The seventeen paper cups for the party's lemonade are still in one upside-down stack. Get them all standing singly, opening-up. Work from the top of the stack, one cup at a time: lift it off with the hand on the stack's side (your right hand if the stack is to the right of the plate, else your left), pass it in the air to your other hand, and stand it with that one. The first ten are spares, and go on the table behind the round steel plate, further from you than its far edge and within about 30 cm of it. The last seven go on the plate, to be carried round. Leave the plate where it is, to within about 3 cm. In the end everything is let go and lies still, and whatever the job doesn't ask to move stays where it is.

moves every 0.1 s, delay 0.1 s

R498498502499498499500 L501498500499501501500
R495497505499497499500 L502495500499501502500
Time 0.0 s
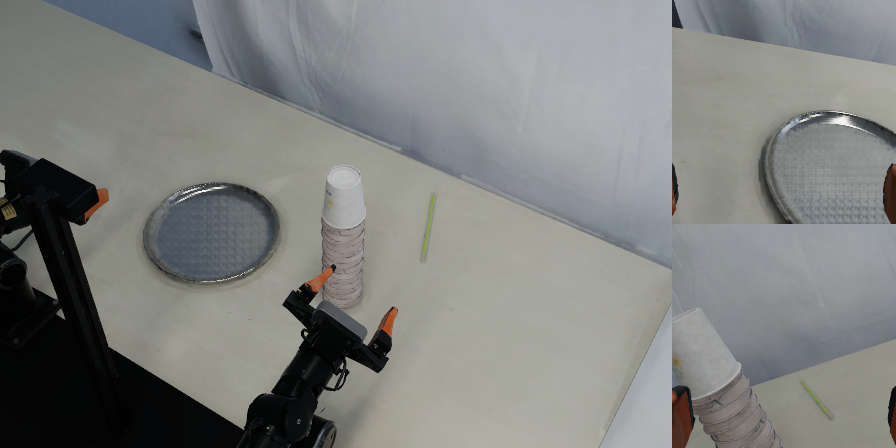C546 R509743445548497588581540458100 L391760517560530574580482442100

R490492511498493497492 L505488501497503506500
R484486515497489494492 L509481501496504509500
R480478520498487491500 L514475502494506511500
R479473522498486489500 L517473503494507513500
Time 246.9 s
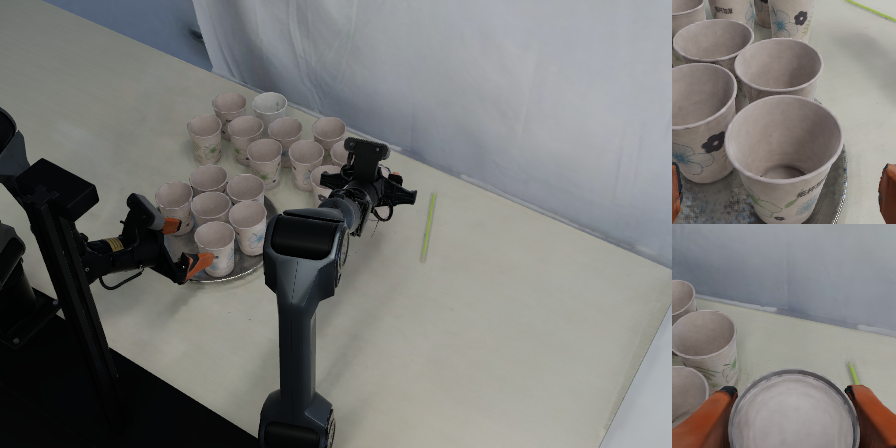C546 R519762528526544586595501470054 L438778503571541557563499422096

R488488498507503516500 L507465500486497488500
R484493498509503520500 L508465502483497485500
R481497497509503521500 L509464502482497484500
R479497497510502522500 L512465503482497483500
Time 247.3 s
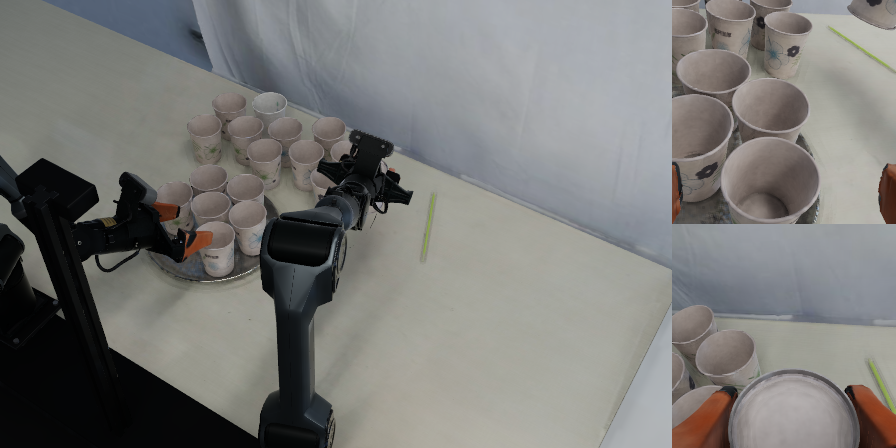C546 R516759527523543587592520466054 L439767504575539554564481425096

R479496498511502522500 L516465503481497482500
R478494498511502522500 L522470506481497482500
R478494498511502522500 L527475508482497482500
R478494498511502522500 L531483510482498482500
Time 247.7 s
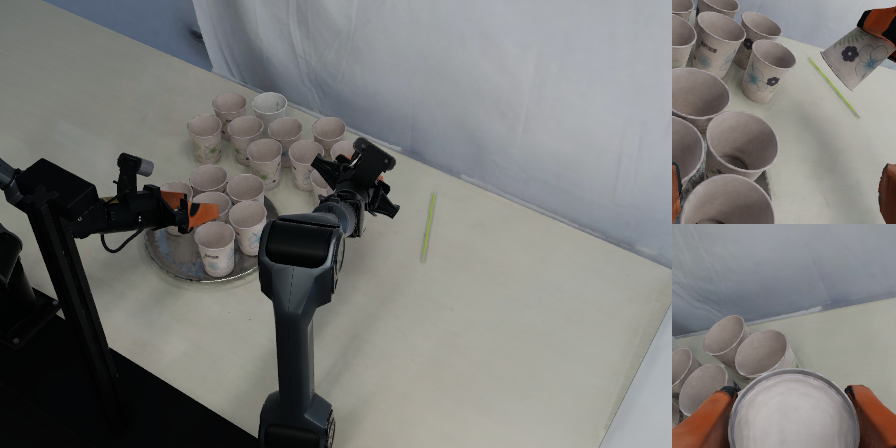C546 R511759526517539590582545465054 L443758506579535551562456435096

R478494498511502522500 L534491511482498483500
R479494498511502521500 L533495511481498483500
R479494498511502521500 L532495511482498483500
R479494497511502522500 L528494510482498482500
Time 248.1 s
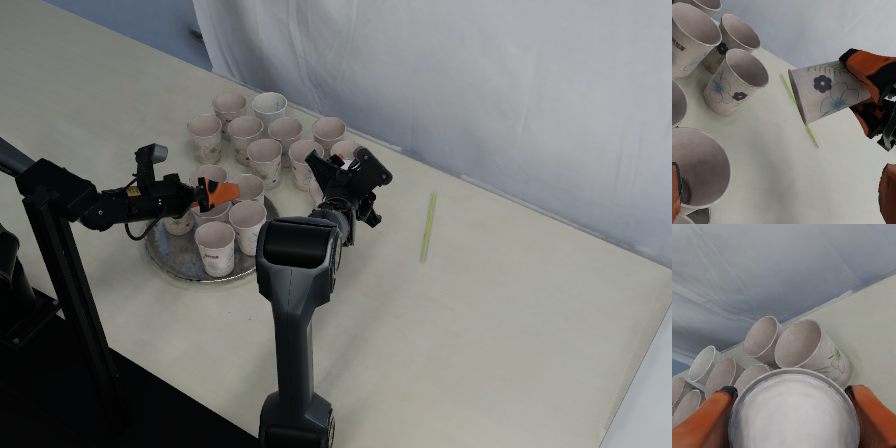C546 R505759526512534593567566467054 L452756511583530547554434448096

R479494497511502523500 L525493510483497482500
R480495497511503523500 L522492509483497481500
R481496497511503522500 L520491509483497481500
R483497497510503522500 L518491508483497481500
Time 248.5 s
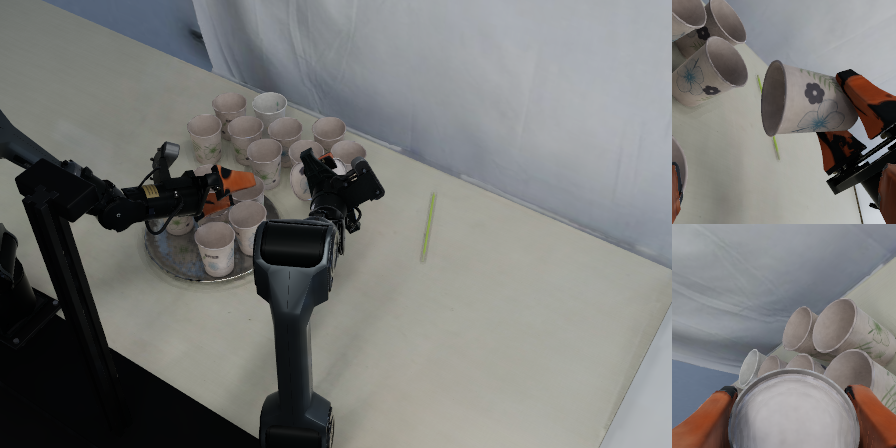C546 R499758525508526596548584473054 L459757514586525545542416466096

R486499497509503522500 L516491507484497482500
R490500498507502516500 L511491505489497487500
R491500498507502516500 L510491505489497486500
R490500497508502518500 L510492506487497485500
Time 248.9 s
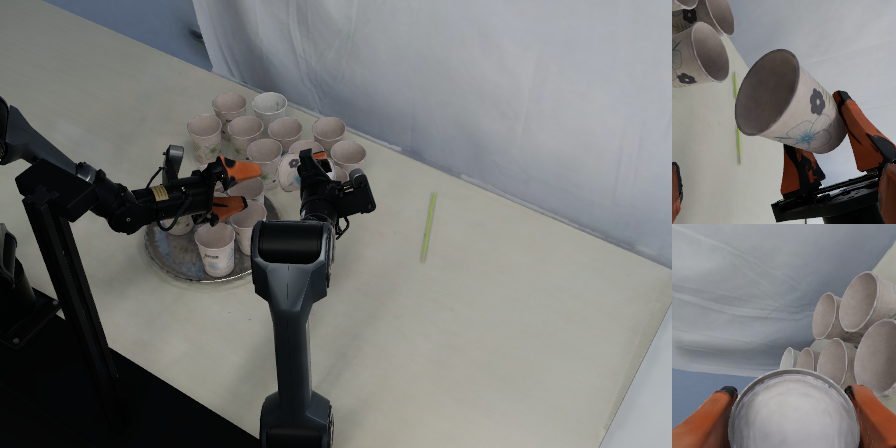C546 R495757525507520598529593479054 L463757515587519545530407481096

R492500497506502514500 L509492504490498488500
R493500497506502515500 L508492504489498487500
R493500498507502517500 L508492504488497485500
R492501497507502517500 L509492504488497485500
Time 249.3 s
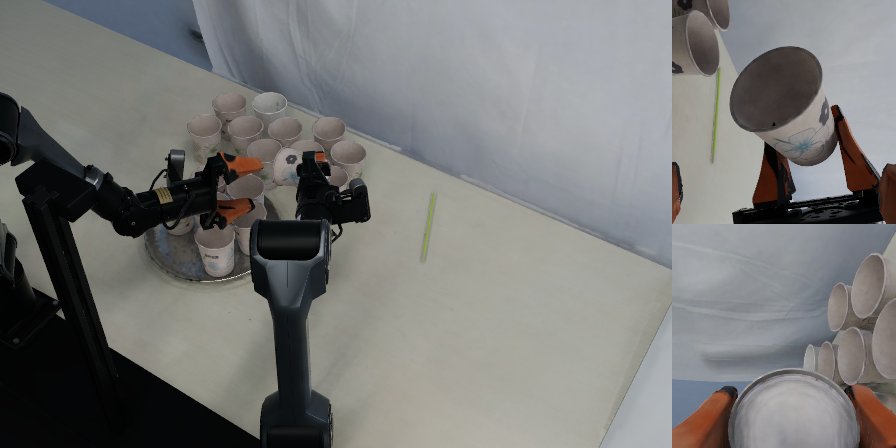C546 R493757525507514599511598485054 L465757516588513546517402495096

R492501497507502515500 L509492504489498487500
R495500497505501509500 L507492503494499492500
R497500498503500504500 L505493502497499495500
R498500498 L504494501500500497500
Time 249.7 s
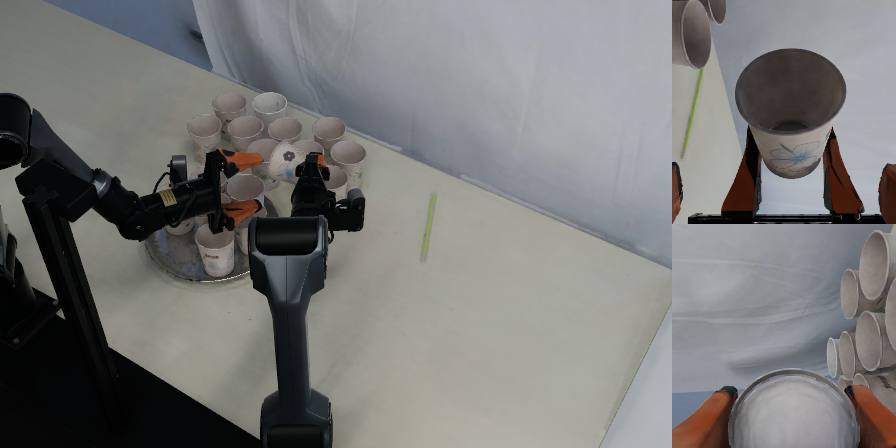C546 R491757525508509599496600491054 L466756517587509548506400507096

R498501498 L504494501
R498501498 L504494501
R498501498 L504494500
R498501498 L503495500
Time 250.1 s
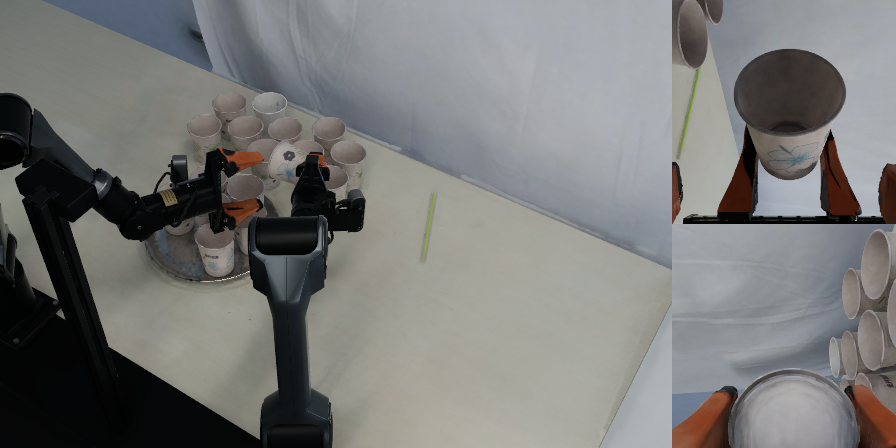C546 R491757525508509599495600492054 L467756517587508548505400507096

R498501499 L501497500
R498501499
hold
hold
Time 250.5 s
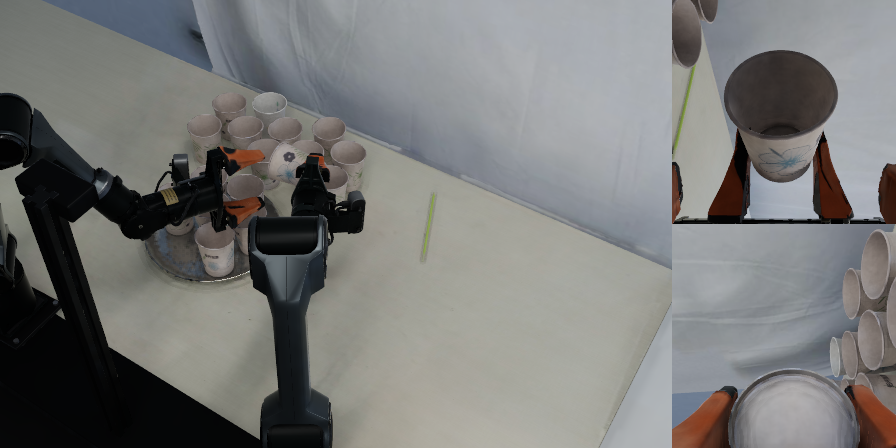C546 R491757524508508599495600492054 L467755518588507548504400507096

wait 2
L500500501
L499500502
L504501507
L509502513
L520503519
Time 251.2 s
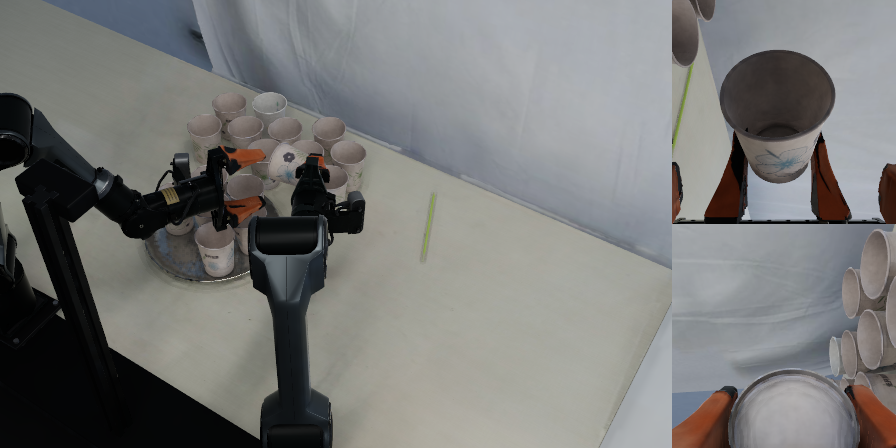C546 R491757524508508599495600492054 L468755518588506547503400506096

L529504522
L523506517
L521507514
L522507514
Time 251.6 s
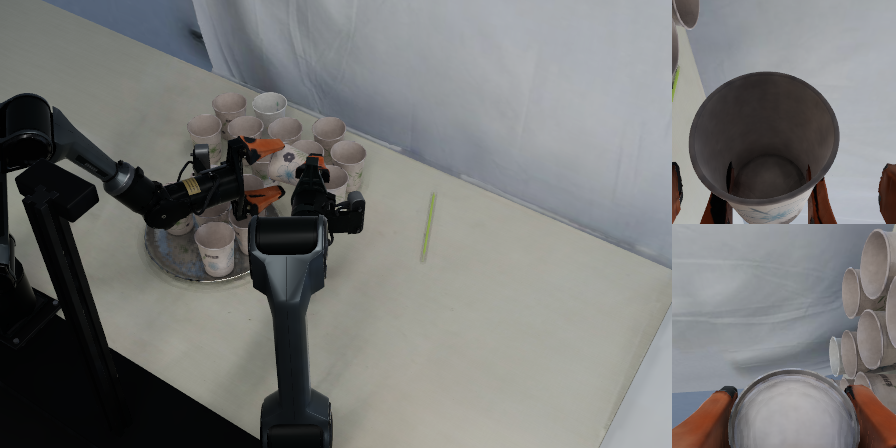C546 R491757524508508599495600492054 L476755524588504548502400506096

L519506512499500502486
L513505509499500502486
L506505506499500502471
L502505504499499502478
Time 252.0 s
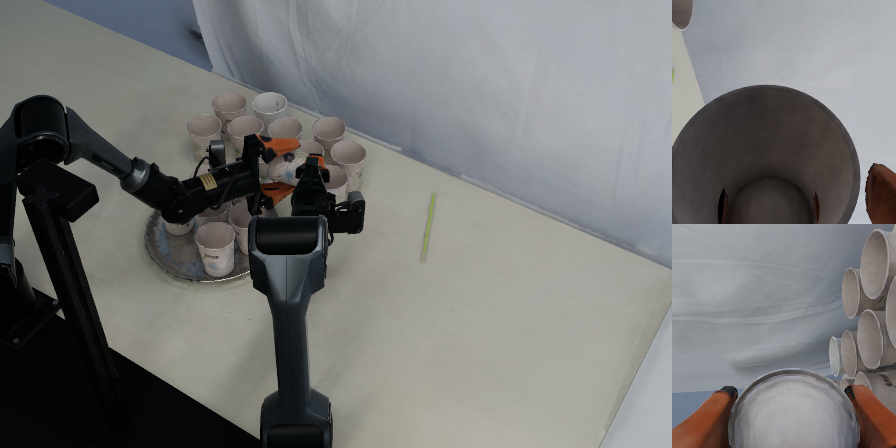C546 R491757524508508599495600492054 L482756527588505547503400506077

L500503503499499501489
L500500502500499500495
L500500503500499500495
L500500503500499500495
R500501500499500500538 L500500502500499500505
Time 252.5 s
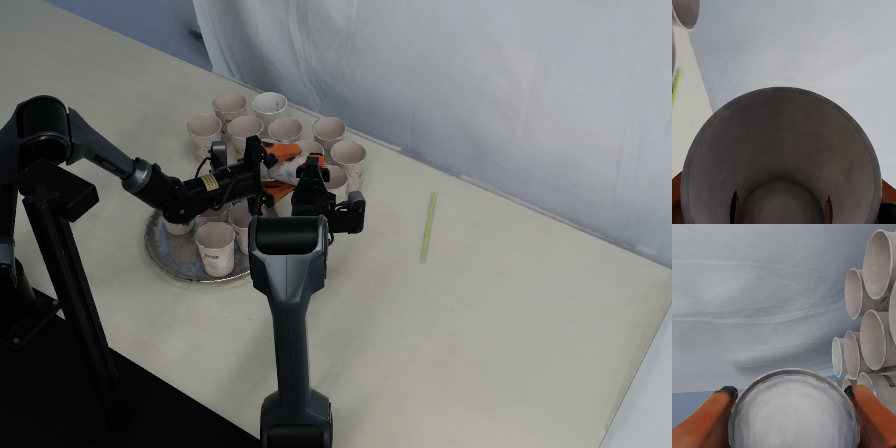C546 R491756524508508599495600493054 L482757528588506547504400506066

R500501499499500500538 L500500502
R501500491498501498525 L493501504502500503500
R503499484498501495506 L487503506503501505500
R508496472497502490500 L475504505507502509500
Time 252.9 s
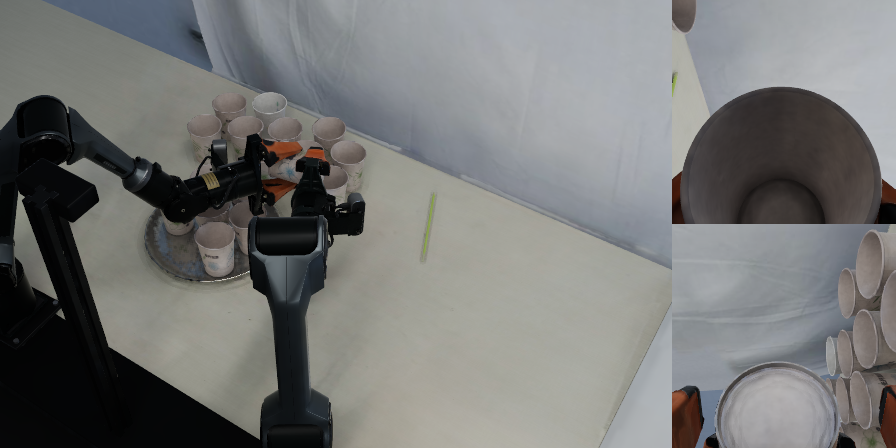C546 R491758523508510599497599491091 L482756529588506548504400506066

R512494464496503486500 L465504501510504512500
R513494468497503487500 L467504498510504512500
R520494468496503486500 L466504493510504513500
R524494466496504486500 L465504488510504513500
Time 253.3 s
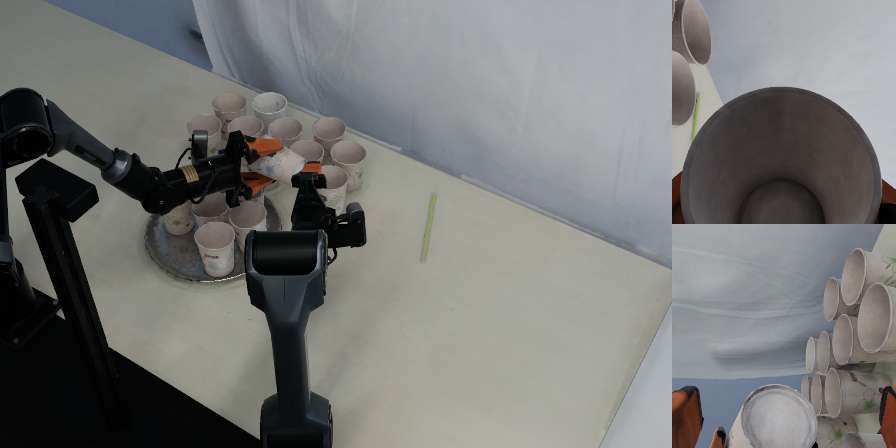C546 R493757512510513599510598486091 L472756531588511547514401496066

R525494465496503485500 L463504486510505513500
R525494465496503485500 L462505486511505513500
R527494465495502484500 L461505485511505514500
R526494467495502484500 L462506484511504514500
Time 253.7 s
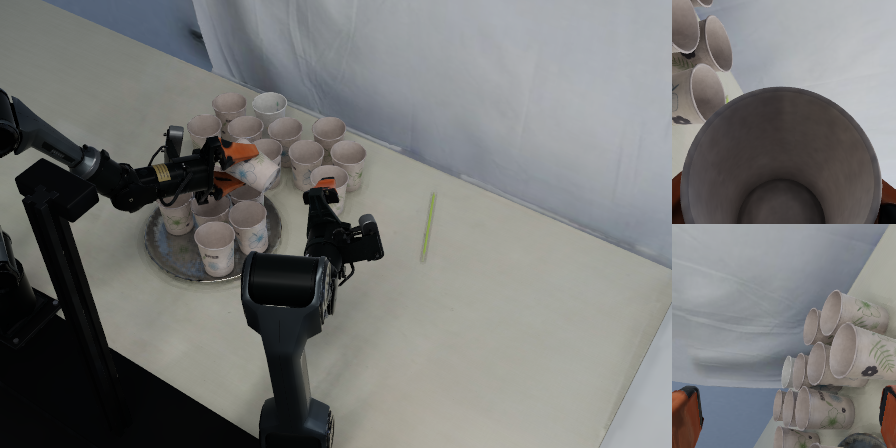C546 R501755500515516598525595480091 L461756528588516545526405484066

R526494467495502483500 L460507483512504515500
R527495466494502482500 L458508483513505516500
R521496473495502485500 L466508486510504513500
R519496475494502483500 L468511487511505515500
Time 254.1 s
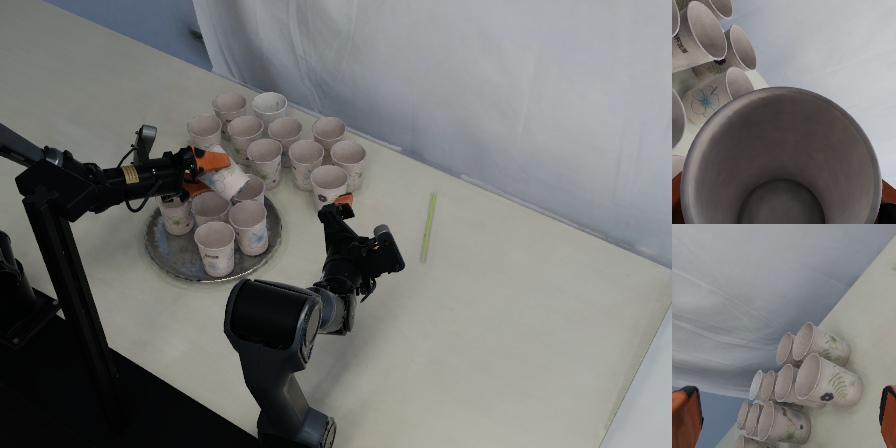C546 R510754489520519596541587474091 L448755523587523544538412471066

R521496474494503481500 L467513487512505517500
R522495473493504479500 L466516487515506519500
R520496474492503477500 L468519487515506520500
R518496478492503477500 L473520489516506520500
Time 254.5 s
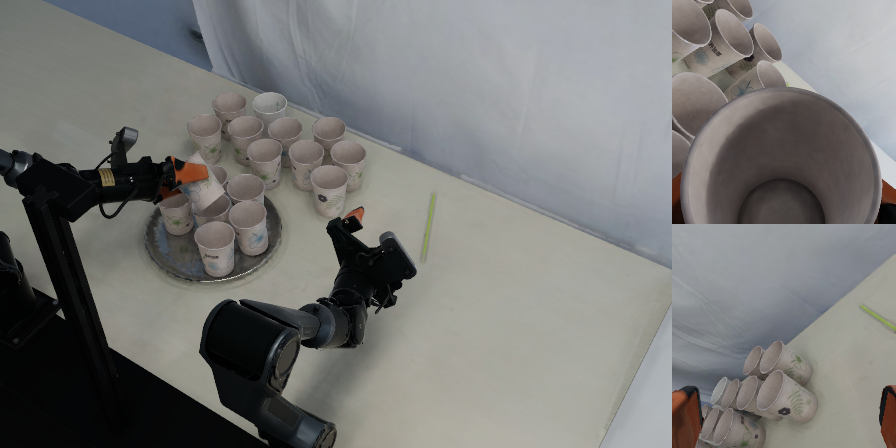C546 R516752481527521594557575467091 L438757520585531544550425457066

R516497480492503477500 L477520490516506520500
R514497483492503477500 L480519492515505519500
R513497484492504477500 L483518492515505519500
R512497486492504477500 L485517493514505519500
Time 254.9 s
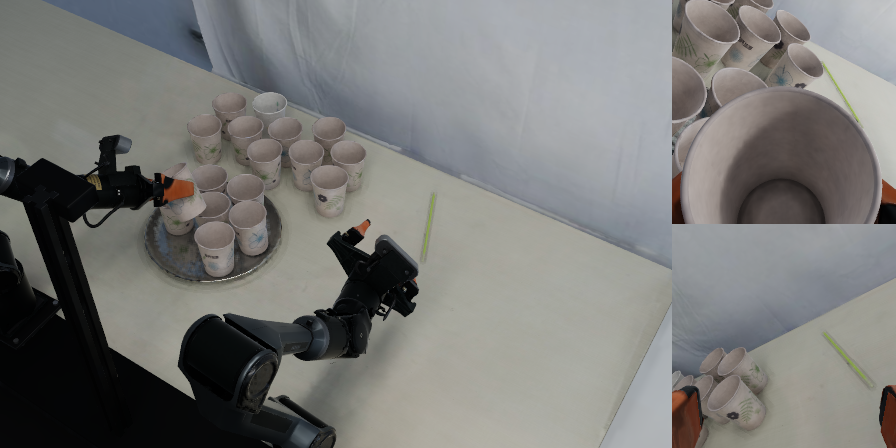C546 R520752475534522592574554460091 L432761518580539545560446441066

R512497488493504478500 L487516494514505518500
R510497491496503485500 L490513495509504513500
R509496492496504485500 L491512495509504513500
R508495492496504482500 L492513494511505515500
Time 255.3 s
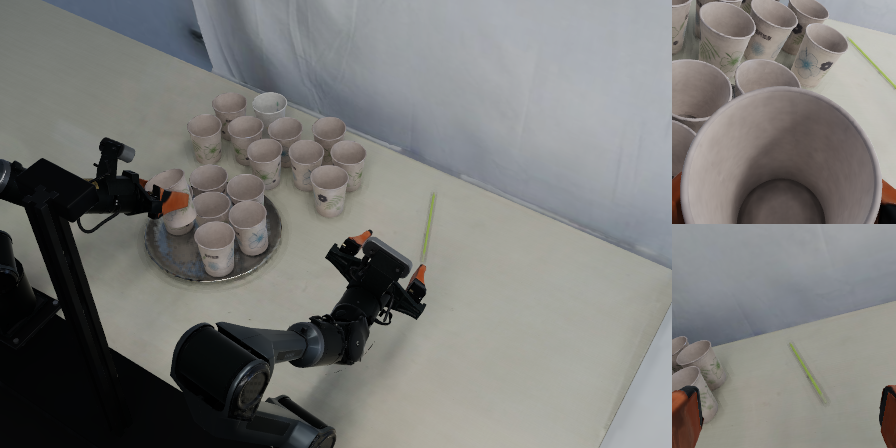C546 R523752471540521589583533455091 L429764517575545548564466431066

R507495494497503486500 L493511495509504512500
R506495495496503485500 L494509496510504513500
R505494495496503483500 L495508497511504514500
R506494494496503482500 L496508498512504514500
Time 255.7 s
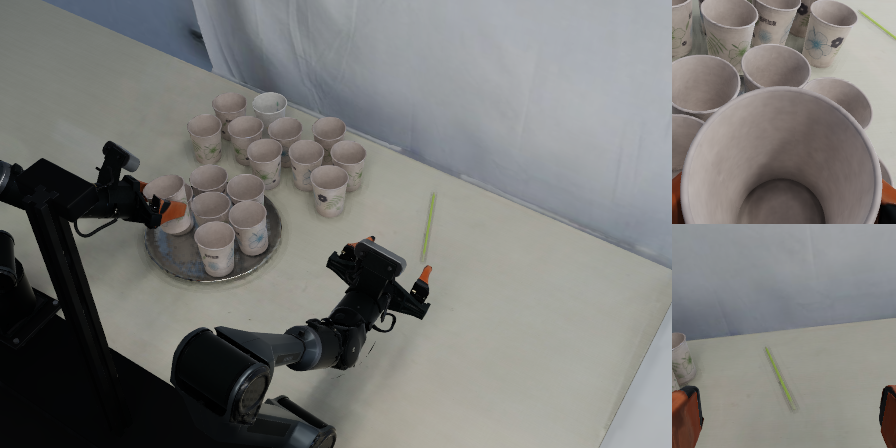C546 R524752469545520587586515452091 L428767516571550550564484425066

R507493494498504485500 L497507500510503512500
R505492497500502491500 L499505500506501507500
R503493499501502495500 L499503500503501503500
R502494499502501498500 L500502499
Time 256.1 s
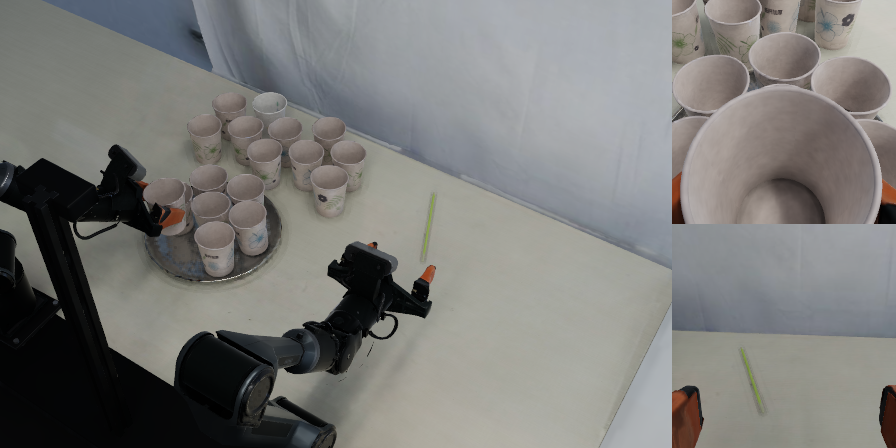C546 R526752468550517585586500450091 L427768516566553553563499422066

R502494499503501499500 L500502499
R502494499503501500500 L499502499
R502494500503501499500 L499502499
R502495500 L499502499
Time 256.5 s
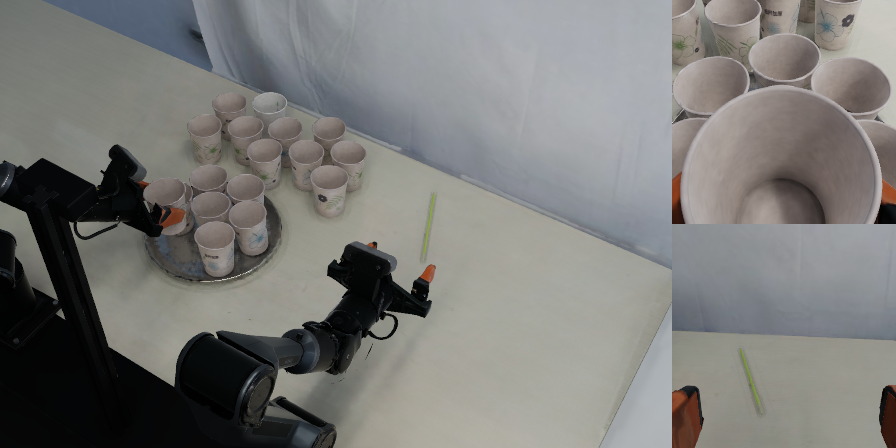C546 R526752468550517585586499450091 L427768516567552553563500422066

R501496500 L499502499
L499502499
L499503499
L499503499
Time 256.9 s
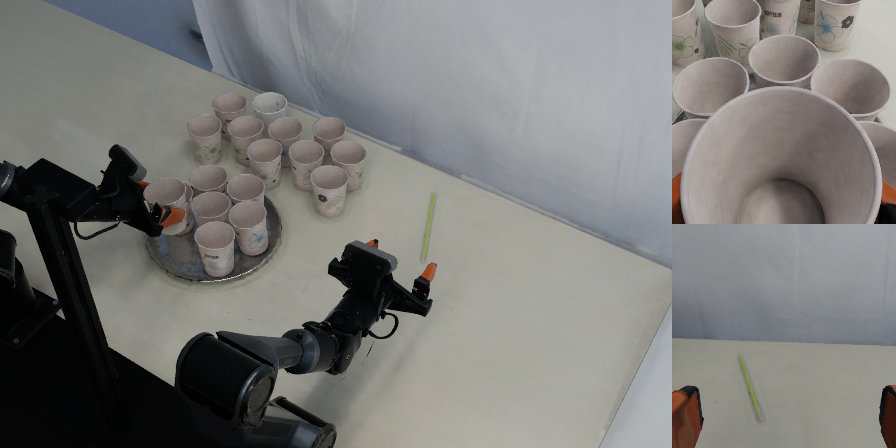C546 R526751468550515585586500449091 L427768516567552553563500422066

L499502499
hold
hold
hold
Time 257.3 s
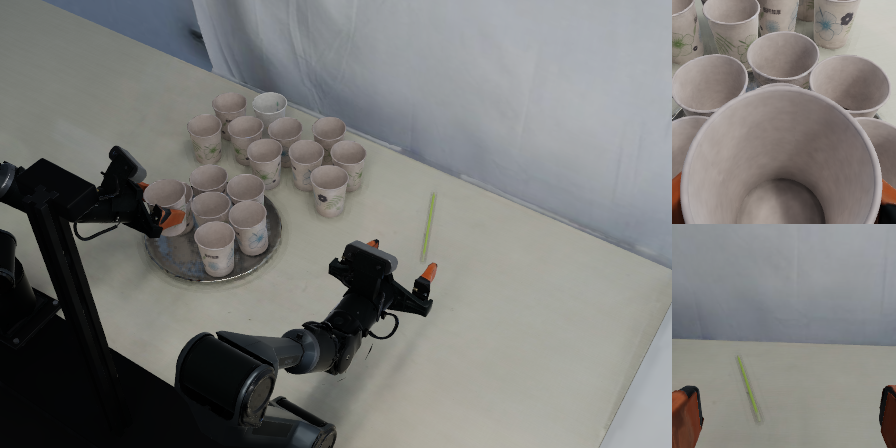C546 R526750468551515585586499449091 L427769515567552553562500422066

hold
L500507501
L501514501
L502527502
L503535504500499498500
L504531503500500497500
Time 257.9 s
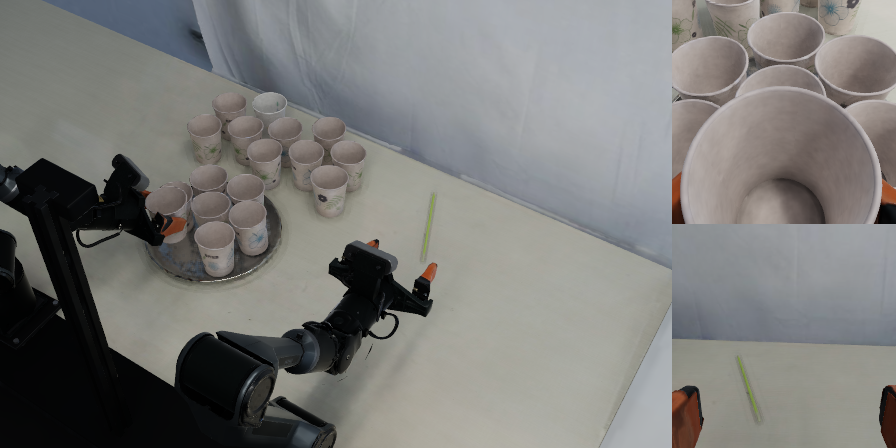C546 R526750468551515585586499449091 L427776516565554553563501422066

L504528502500500496500
L504529502500500496500
L502524503500499497500
L502516502499499497500
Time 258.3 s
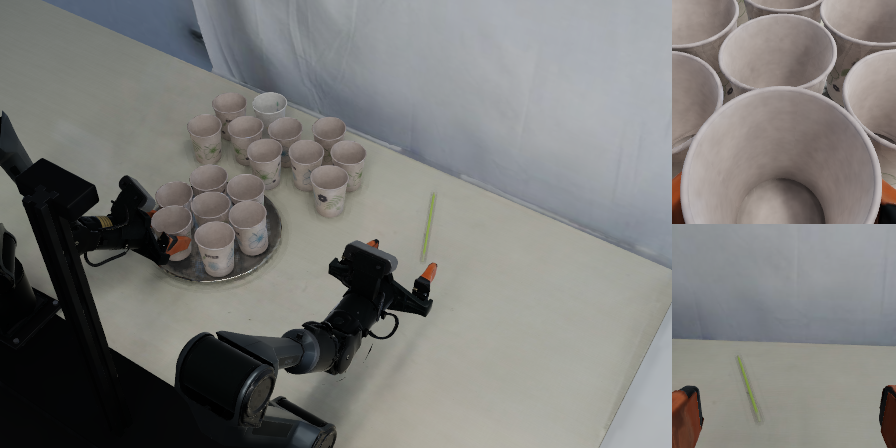C546 R526750468551515585586499449091 L428787516566553553562501422066

L501507502
L500503502
L499502501500500499514
L499502501500500499509
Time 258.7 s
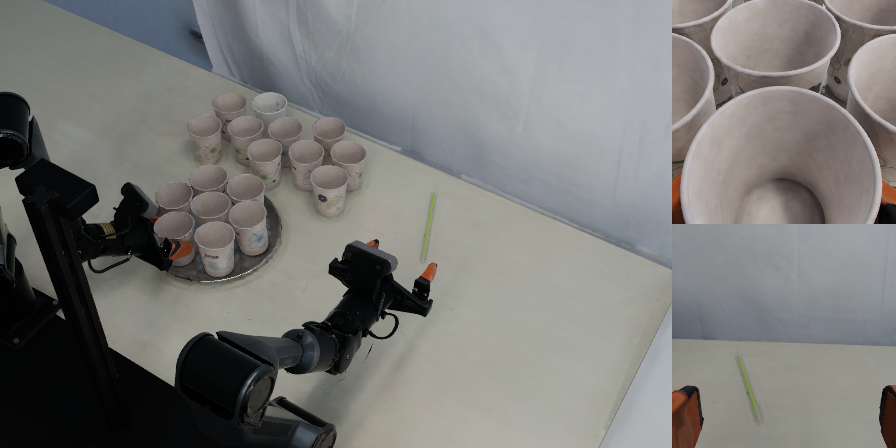C546 R526750468551515585586499449091 L428790516567552553562500422068

L499501501
hold
hold
hold
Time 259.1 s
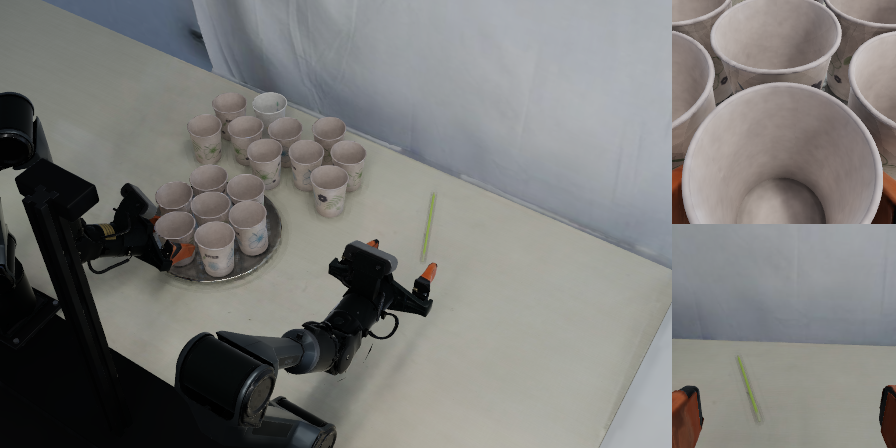C546 R526750468551515585586499449091 L428791517567552553562500422075

hold
L496497497
L493495495
L487489489500500500508
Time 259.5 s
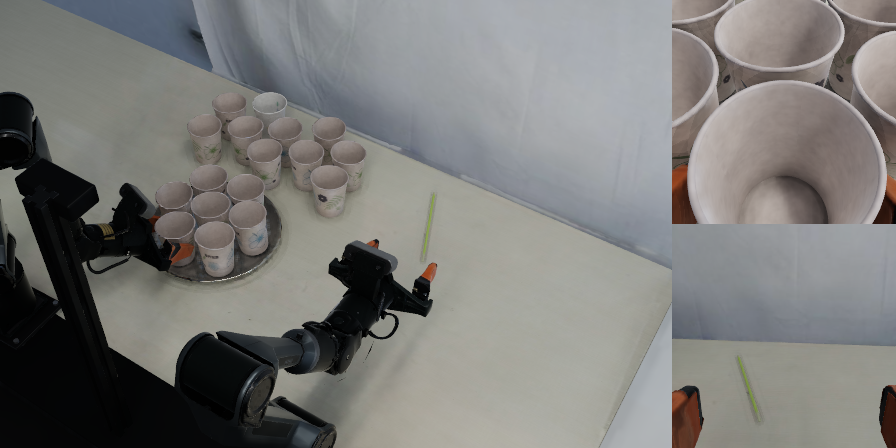C546 R526750468551515585586499449091 L428790516567551553562500422075

L483484486500499501508
L485480488500499502518
L489478493499500502514
L494470496500500501507
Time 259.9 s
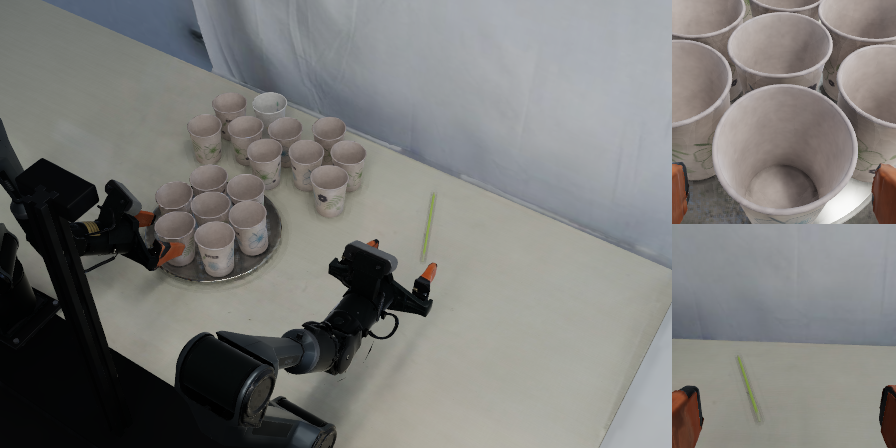C546 R526750468551515585586499449091 L423784513567550554563499422092

L499464497501501500500
L503461497503501497500
L504462496504502495500
L504471496503502495500
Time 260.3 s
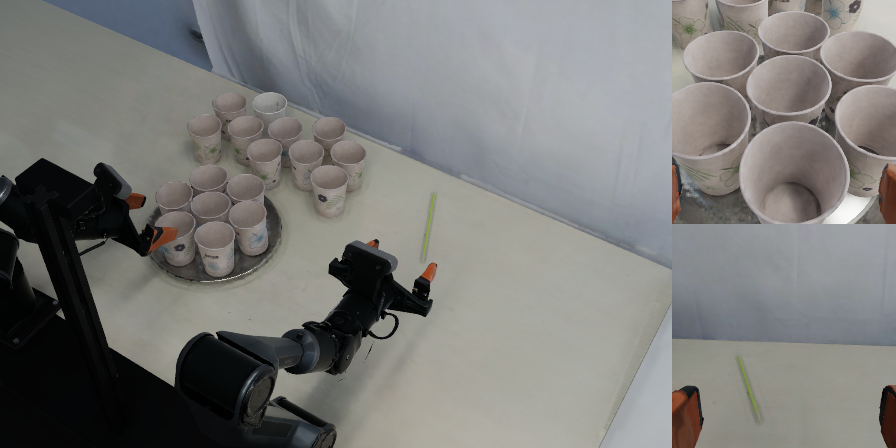C546 R526750468551515585586499449091 L421773513568547556564501423096

L504478497502501496500
L505487496501501497500
L505492496
L505493497
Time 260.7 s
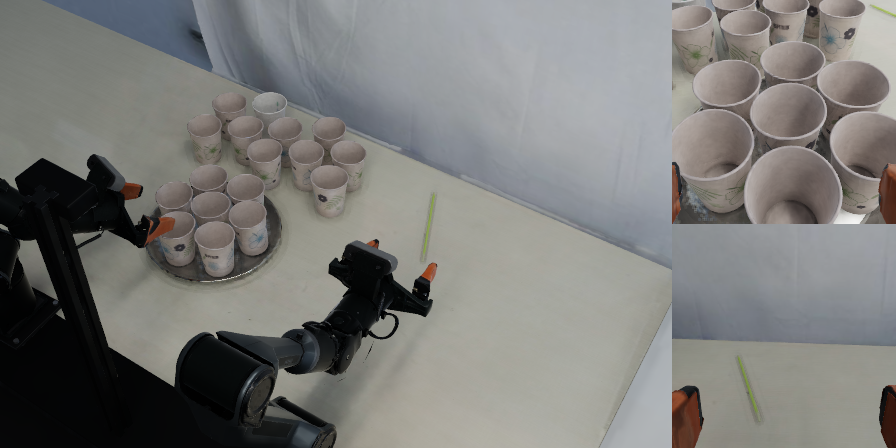C546 R526750468551515585586499449091 L421767513569544557564501423096

L505493498
L505493498
L505493498
L504495498
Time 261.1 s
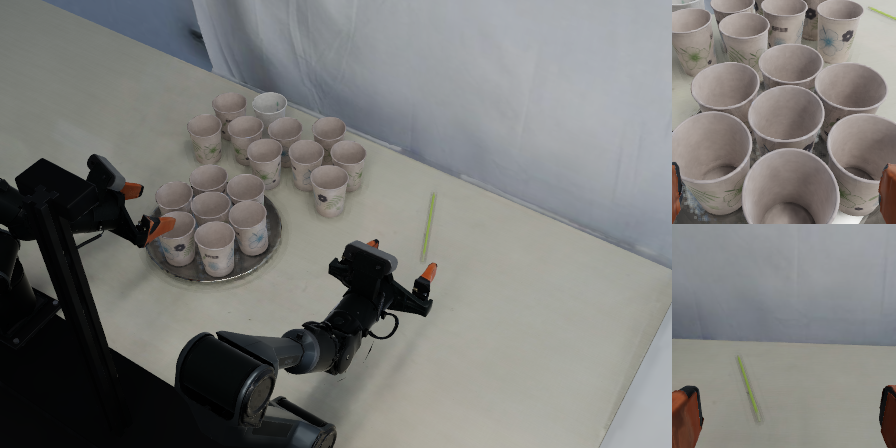C546 R526750468551515585586499449091 L422767513570543557563500423096

L502497498
L501498499
hold
hold
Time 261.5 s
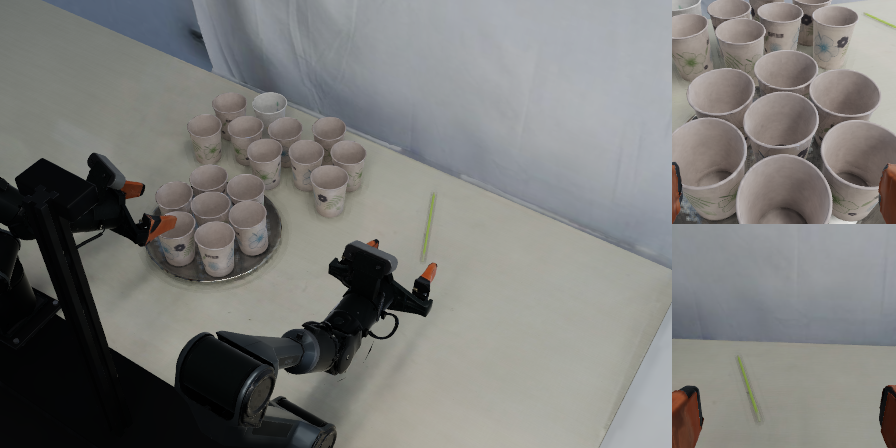C546 R526750468551515585586499449091 L423766512570542557563500422096

hold
hold
hold
hold
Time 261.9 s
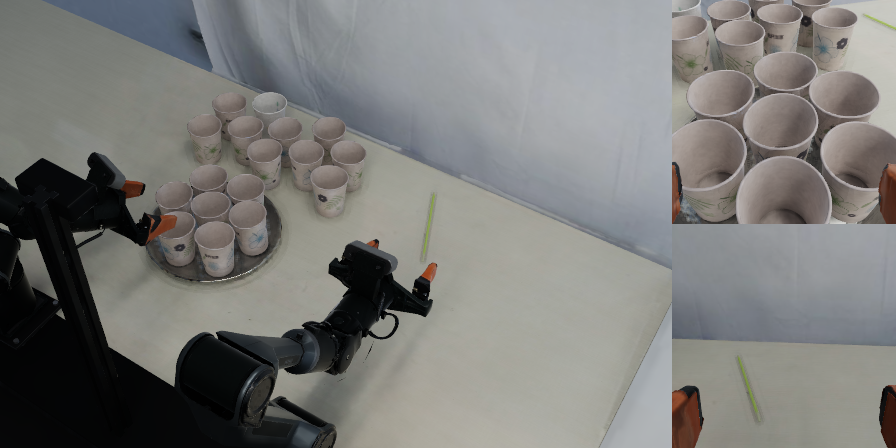C546 R526750468551515585586499449091 L423765512571542557563500422096

hold
hold
hold
hold
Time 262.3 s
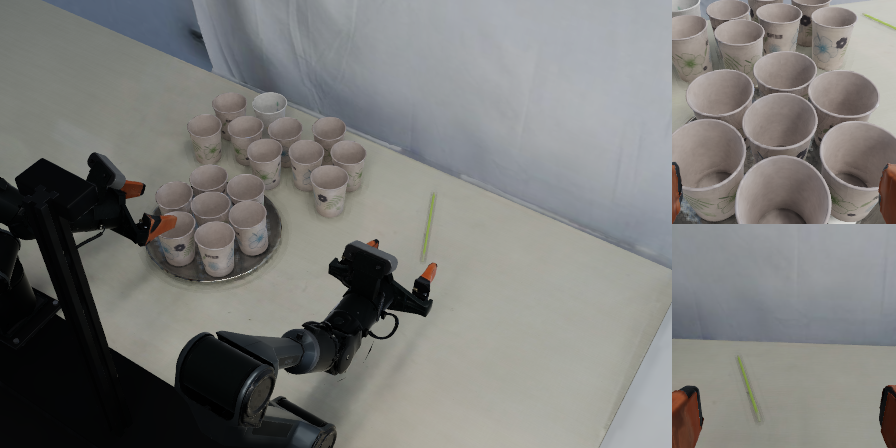C546 R526750468551515585586499449091 L423765512571542557563500422096

hold
hold
hold
hold
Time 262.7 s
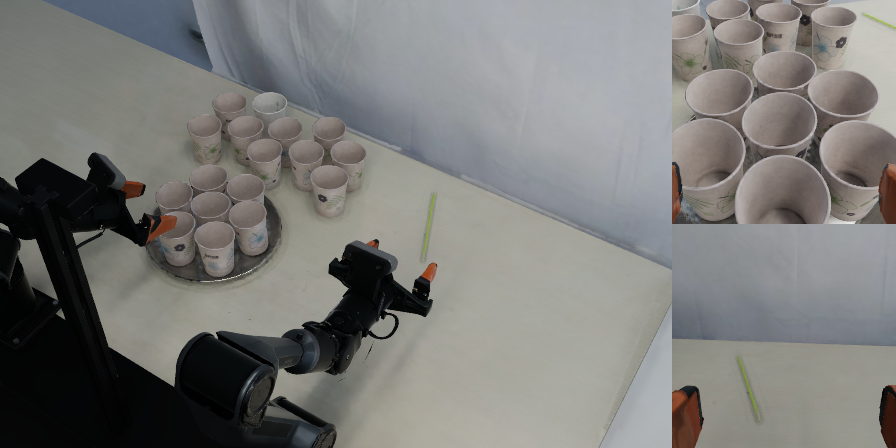C546 R526750468551515585586499449091 L423766512571542557563500422096

done
